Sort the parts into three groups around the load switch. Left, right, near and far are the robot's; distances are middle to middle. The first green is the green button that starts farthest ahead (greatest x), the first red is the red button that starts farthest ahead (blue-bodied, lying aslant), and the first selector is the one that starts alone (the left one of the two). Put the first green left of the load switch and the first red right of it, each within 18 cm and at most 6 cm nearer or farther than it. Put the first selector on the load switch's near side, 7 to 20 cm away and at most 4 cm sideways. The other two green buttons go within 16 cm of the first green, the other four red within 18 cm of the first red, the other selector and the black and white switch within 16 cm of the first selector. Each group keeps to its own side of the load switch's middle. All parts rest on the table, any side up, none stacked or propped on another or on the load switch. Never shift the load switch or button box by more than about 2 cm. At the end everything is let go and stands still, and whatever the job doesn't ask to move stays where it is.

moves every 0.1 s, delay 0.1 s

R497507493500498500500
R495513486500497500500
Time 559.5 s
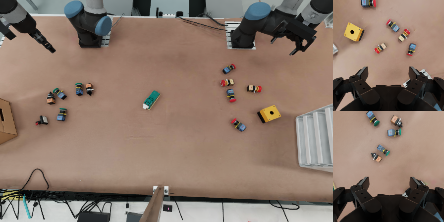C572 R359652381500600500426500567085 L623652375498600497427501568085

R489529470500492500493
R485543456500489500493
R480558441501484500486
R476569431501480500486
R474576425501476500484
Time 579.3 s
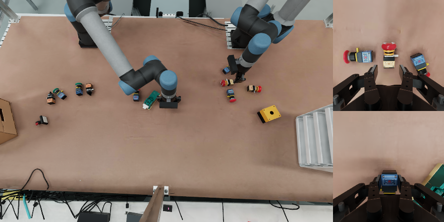C572 R497727338500600499400500503040 L594713373500600501488499599046

R499507502 L502498500
R498506502 L501498499
R498505502
R499503501
hold
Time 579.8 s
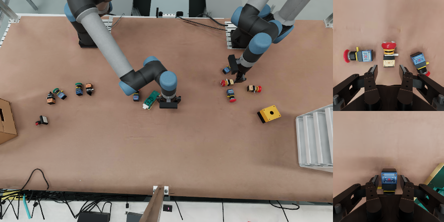C572 R497729338500600500400500503046 L594713373500600501488499599046

hold
hold
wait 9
R500489499 L500508502500500500506
R500480500 L499515503500500500506
R494459501 L499525503500500500506
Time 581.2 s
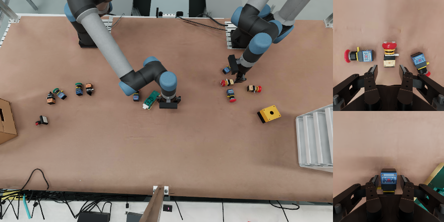C572 R497729338500600500400500503046 L594713373500600500488500599046

R489441501 L500533503500500500506
R463440505 L500534503
R439444508500499500500 L501533503
R416461513500498500500 L501530502
R401476516 L501528502
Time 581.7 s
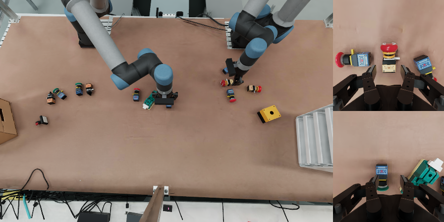C572 R489714339500600500400500502046 L594722374500600500488500599052

R392488518500496500500 L501525502
R388495519499496500500 L501522502
R386499519499495500500 L501517502
R385501520499495500500 L501512502
R385502520500494500500 L501507502500501500460
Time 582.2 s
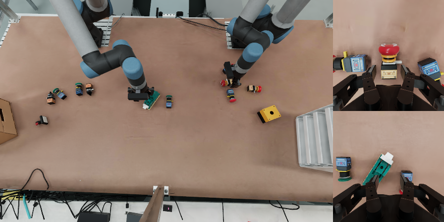C572 R458710343500600500400500499046 L594728374500600500488500599052

R385503520500494500500 L501504502500501500460
R385503520500494500500 L501502502500501500460
R385503521500494500500 L501501502
R385503521500494500500 L501500501500500500464
R385503521500494500500 L501500501500500500466
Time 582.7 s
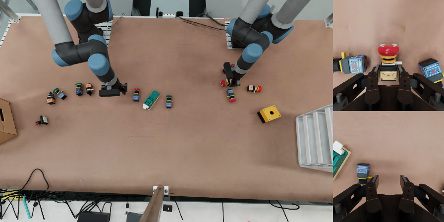C572 R423711348500600500400500493046 L594730374500600500489500599034

R385504521500494500500 L501489501500500500466
R386504521500494500500 L501479501500500500466
R387504521500494500500 L501464501
R387504520500494500500 L500452500
R396503519500495500500 L500453500
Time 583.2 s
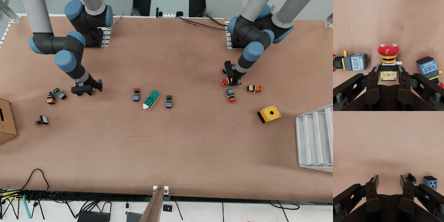C572 R388712353500600500401500486046 L594726374500600500489500599034

R405503518500496500500 L500457500
R424503515500497500500 L500469500
R441502512 L500479500
R462502509 L500487500
R477501506 L499492499
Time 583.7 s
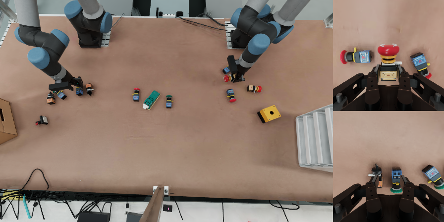C572 R361712358500600500402500482046 L594715374500600500489500599034

R488501504 L499495499
R495501503 L499496499
R498501502 L499497499
R499501502
hold
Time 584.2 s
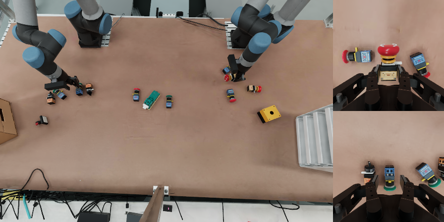C572 R357713358500600500402500482046 L594714374500600500489500599034

hold
hold
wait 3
R500505501500499500500 L491499501500498500490
R500510502 L482496502500496500490
R500520502500498500500 L461491503501492500490
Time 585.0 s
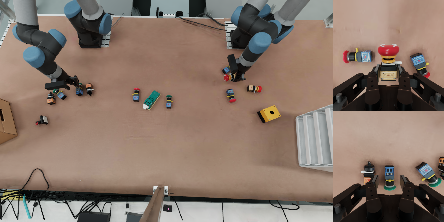C572 R357713359500600500402500482046 L593713374500600500488500599034

R500528502 L442487504501487500490
R500531502 L421486506501482499490
R500530501 L406486508501477499490
R500528501 L395489509500472499490
R500526501 L389492510500468500490
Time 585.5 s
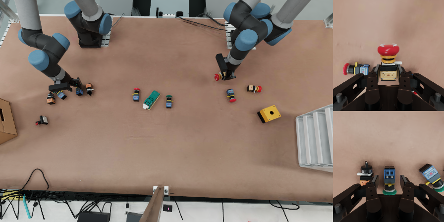C572 R357720359500600500402500480046 L575710375500600500474500597034

R500524501 L386495510500464500490
R500523501 L385498510500461500490
R500521501 L385500510500459500490
R500518501 L384501510500457500490
R500514501 L384502510500457499490
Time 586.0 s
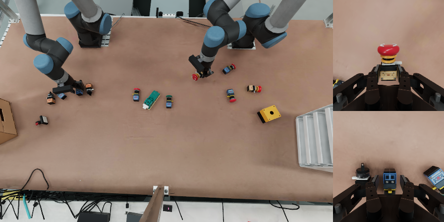C572 R357727359500600500402500480046 L541708377500600500440500580034

R500510501 L384502510501456499490
R500507501500499500460 L384502510501457499490
R500504500500499500460 L384502510501458500490
R500503500500499500460 L384503510500460500490
L384503510500463500490
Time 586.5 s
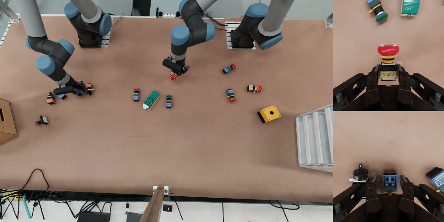C572 R357729359500600500402500480040 L506707380500600500411500546034

R500501500500500500467 L386503510500466499490
R501499501500500500472 L387504510500470499490
R501490502500500500472 L393508510500475499490
R501483502500500500472 L398512509500479499490
R501471501 L413523508500485500490
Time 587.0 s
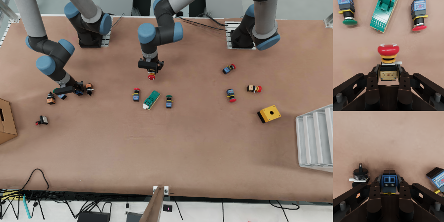C572 R357729360500600500402500479029 L471708383500600500401500513034

R501461500 L425533506500490500490
R500457499 L448543505500495500490
R500456498 L466550503
R500462498 L481549502
R500468498 L491546501
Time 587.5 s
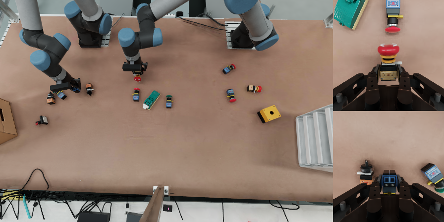C572 R357719360500600500402500479029 L451717385499600500400499503034

R500477498 L496539500
R500484498 L498532500
R500490498 L500524500500500499514
R500493498 L501517500500500499514
R500495498 L502512500500500499514
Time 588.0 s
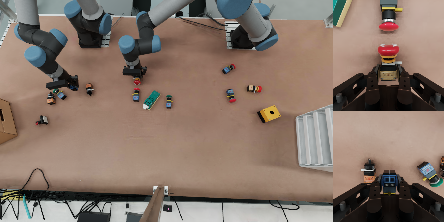C572 R357714360500600500402500479029 L448726385499600500400499503034

R500497498 L502509500500500499514
L502507500500500499510
L502506500
L502505500
L501504500
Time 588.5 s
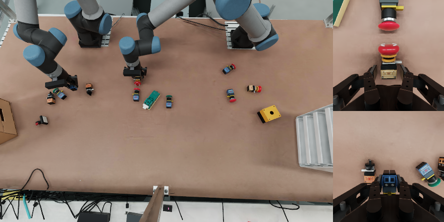C572 R357712360500600500402500479029 L449728385500600500400500503048

L501502500
hold
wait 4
R510499498 L499490500
R519496495501501500490 L500481500
R541492487501502500490 L503462500
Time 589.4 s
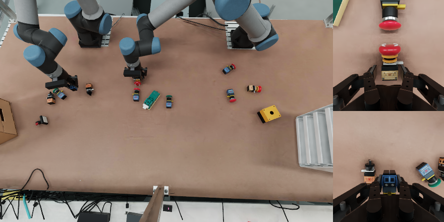C572 R358712360500600500402500479029 L449729385501600500400501503048

R560488479 L506443499
R580487472500504500490 L529439495
R595486467500504500490 L551440490
R605489463500505500490 L574454485499498501500
R611492462500506500490 L591468482
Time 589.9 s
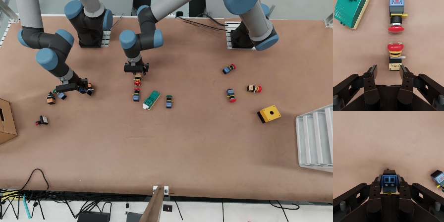C572 R376710353500600500402500482029 L455716384501600500400501503048

R614494461500507500490 L600481481498497501500
R616497461500507500490 L605489480498497501500
R616498461500508500490 L608494480497497501500
R617499461500508500490 L609497479497497501500
R617499461500508500490 L609498479496496501506
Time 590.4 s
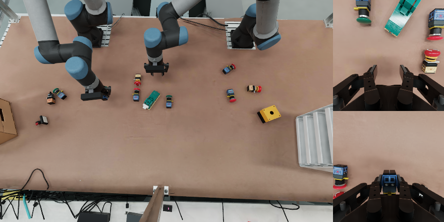C572 R410708341500600500401500489029 L484711379501600498400501500048

R617499461500507500490 L609499479496496501506
R617499461500507500490 L609499480495496501508
R617499461500507499490 L609499480495495501508
R616499461500506499490 L609499480495495500500
R616499462500506499490 L609499480495495500500
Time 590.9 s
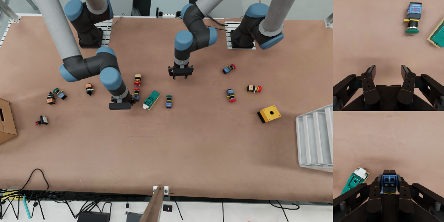C572 R444708329500600500400500497029 L517712372501600494400500496055

R611502464500505500490 L609499480496495500500
R606505465500504500490 L609500480496496500500
R594514469 L609500480496496500500
R584523473 L609500480496496500500
R562535480 L608500480496496501500
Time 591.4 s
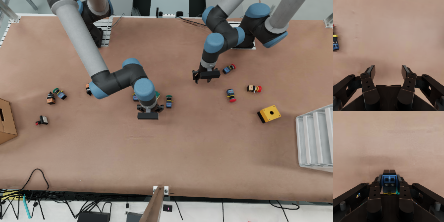C572 R477710318500600500400500502029 L550712366502599490400501492056

R543544487 L607500481496496501500
R525545493 L598500483497497501500
R514543496 L589500484497497500500
R507535498 L571500488497498500500
R504529498 L555499490
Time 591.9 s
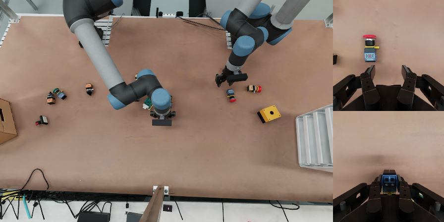C572 R489722314500600500400500502029 L580713361502599487401500488056

R502520499500500500514 L536499493
R501514500500500500514 L522498496
R500509501500500500514 L512498497
R500505501500500500514 L506498498
R500503501500500500511 L503498499
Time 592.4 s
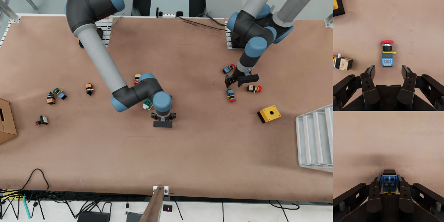C572 R490727313500600500400500502037 L591713359502599486401501487056

R500502501 L501498499
R500502501 L501498499
hold
hold
hold
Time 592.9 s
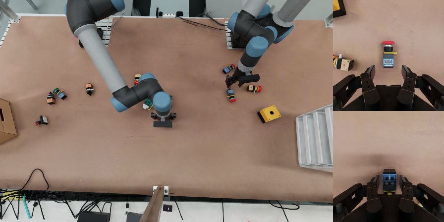C572 R490728314500600500400500502042 L592713359502599485401500487056

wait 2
R500489500 L500507499
R500479500 L500515498
R491459502 L501524496500499500500
R483439503 L501532496
R457438509499498500500 L501533496
R432445515499496500500 L501532496
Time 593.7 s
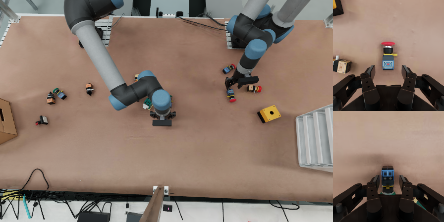C572 R488722315500600501400500502042 L592717358502599484401500487056

R410461521499493500500 L501530497
R396475525499490499500 L501528497
R388485527499487499505 L501525497
R384491528499485499505 L501522498
R383495529499482499507 L501517499
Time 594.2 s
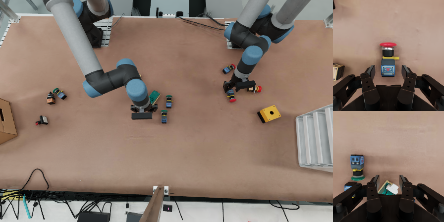C572 R462712321500600501400500494042 L592725357502599484401500486056

R383496529499480500507 L501513499
R383497530499478500506 L501508500501500500460
R383498530499476500505 L501505500501500500460
R383498530500475500507 L501503501501500500460
R383498529500474499507 L500502501
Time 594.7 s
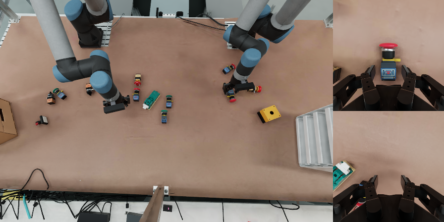C572 R427712329500600501404500473051 L592728356502599484401500486048

R383498529499474499506 L500501501501500500460
R383499529499474499506 L500501501501500500468
R383499530499474500500 L500494501501500499468
R383499530499475500500 L500488501500500499468
R383499530499476500500 L500476501
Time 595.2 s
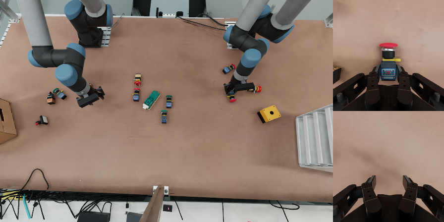C572 R392712338500600501414500448058 L592728356502599485401500486032

R383499530499477500500 L499465500
R383499530499479500500 L499460499
R383499529499480500500 L499458499
R392499527499483500500 L499463499
R400499525499485500500 L499469499
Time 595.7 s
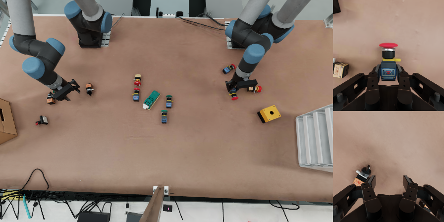C572 R357713347500600501429501430058 L593720356503599485401501486032

R420499521499489500500 L499478499
R437498516499491500500 L499485499
R458498511499494500500 L499491499
R474497506499497500500 L499494499
R486497503 L499496499
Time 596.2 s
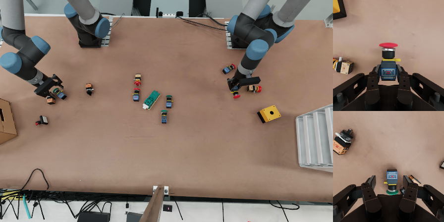C572 R334714353500600501437501422058 L593714356503599485401501486032

R493497501 L499498499
R496497500
R498497499
R498497499
R499498499
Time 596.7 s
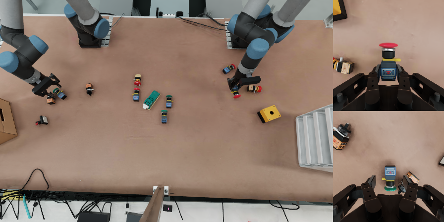C572 R331713354500600500438500422058 L592713356502599485401500486032

hold
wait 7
R500506500 L490497500
R500511500500499500500 L481495498
R500521500 L458490495501501500490
R500529500501498500500 L438486491
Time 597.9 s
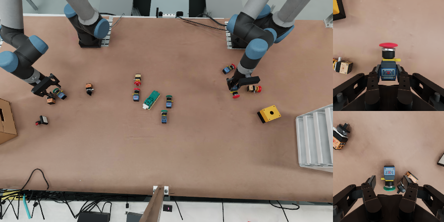C572 R331714353500600499438500422058 L590713356502599485401500486032

R501531501 L416484488500502500490
R501531501 L401484485500503500490
R501528502 L390487484500504500490
R501526502 L385490484500504500490
R501524502 L382493484500504500490
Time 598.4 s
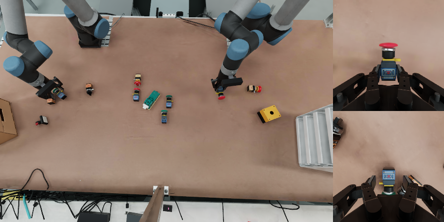C572 R331721353500600500439500421058 L566709352502599485401500488032

R501523502 L380496484500504500490
R501521502 L379498483500505500490
R501519502 L379499483500505500490
R501515502 L379499483499505500490
R501511502 L379499483499505500490
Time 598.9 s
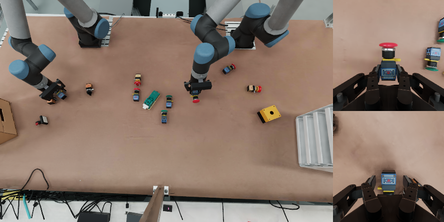C572 R331727353500600500439500421058 L530708347501599486400500493032

R501507502500500500460 L380499484499505500490
R501505502500500500460 L380499484500505500490
R502503502500500500460 L380500484500505500490
R501502502 L380500484500504500490
R501501502501500500460 L380500484500504500490
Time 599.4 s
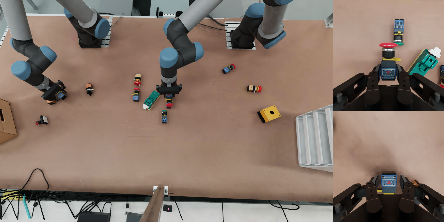C572 R331729353500600499439499421039 L494708342501599485400500498032

R501500501501500500468 L381500484500503500490
R501493501501500500468 L386503485500503500490
R501487501501500500468 L392506485
R500474501 L405517487
R499463499 L417526489
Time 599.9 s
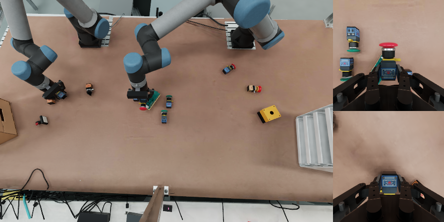C572 R331729354500600500439500421032 L459708337500599485400500502032

R499457498 L440537492
R498456497 L459546495
R498461497 L476546498
R498467497 L487544499
R498476497 L494536500
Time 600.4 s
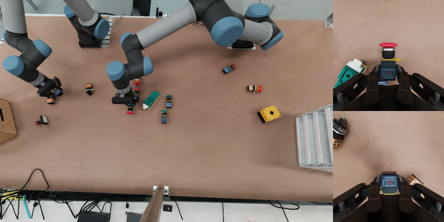C572 R331719354500600501439501421032 L442719334500599485400500502032

R498483497 L497530500
R498488497 L498521500500501500514
R498492497 L499514500500501500514
R499494498 L499509500500501500514
R499496498 L500505500500500500514
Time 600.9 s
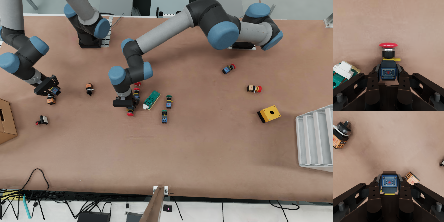C572 R331714354500600501439501421032 L441727334500599485400500502034

L500503500500500500509
L500502500
L500502500
R500502500
R500502501
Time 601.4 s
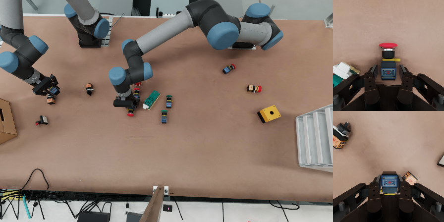C572 R331713353500600500439500421032 L441728334500599485400500503046

R500502501
R500502501
R501502501
R501502501
R501502501
R501502501
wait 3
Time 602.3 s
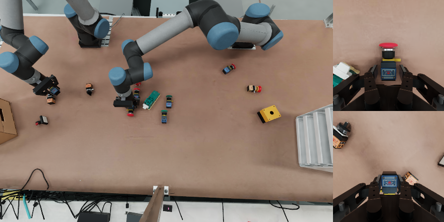C572 R331714353500600500439500421032 L441729334500599485400500503046

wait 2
R509497499 L500489500
R518494498499501500490 L500479500
R539490497499504500490 L507459503
R557485496499506500490 L514439506
R578483494500508500490 L539438516500502501500
R593483493500510500490 L563444525500504501500
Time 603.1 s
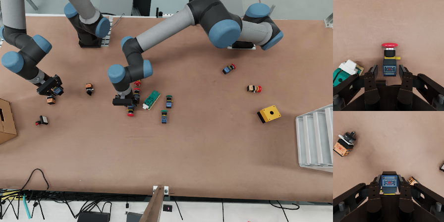C572 R339712352500600500437500422032 L442722335500599485400501503046

R604486493500513500490 L584461534501508500500
R610488492500515500490 L599475540501511500500
R613491491499517500490 L607486543502515500500
R614493491499518500490 L612492544502518500500
R615495491499519500490 L613496544503521500506
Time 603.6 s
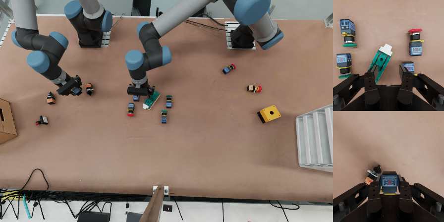C572 R370709350500600500427500431032 L466711345499599487401501511046

R615496491500520500490 L614498545503523500506
R616497491500521500490 L614499545503525500508
R616498491500522500490 L614500545503526500508
R616498491500523500490 L614500545504528499505
R616498491500523500490 L614500545504529499500
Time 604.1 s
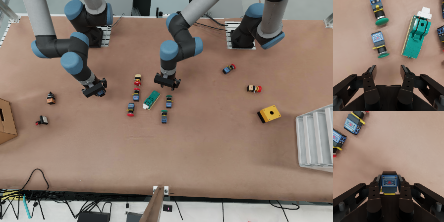C572 R404708348500600500415500448032 L499711358497600490406501535053

R616498491499523500490 L614500545504529499500
R617498491499523500490 L613501545504530499500
R617499491499523500490 L613501545503529498500
R617499491500522500490 L613502546503529498500
R617499491500521500490 L613502546503527498500
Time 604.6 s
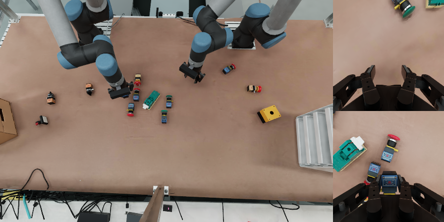C572 R439708345500600500405500470032 L533711372497600496421500562056

R617499491500520500490 L613502546502526498500
R616499491500518500490 L612502545502524498500
R617499491500517499490 L612503545502522498500
R615499492500515499490 L604503542502520498500
R614499492500514499490 L596503539501517498500
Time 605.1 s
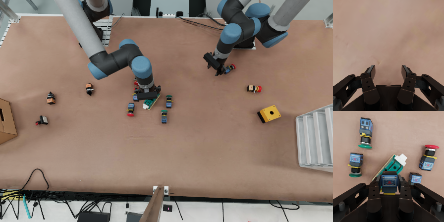C572 R474708342500600500401500490032 L566712385499600499440500580056

R608504492500511500490 L577503532501513499500
R602508493500509500490 L561503525501510499500
R587520494500506500490 L541503517501506499500
R574530495500504500490 L525502510500504500500
R552539497 L514501506
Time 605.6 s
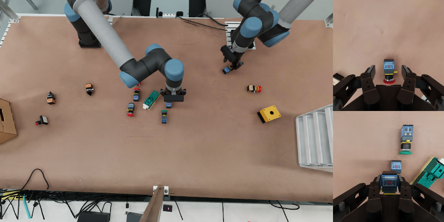C572 R505711340500600500400500501032 L588712394500600500452500588056

R534545498 L508501503
R520544498 L505501502
R511540498 L503501501
R506533498 L502501501
R503526498
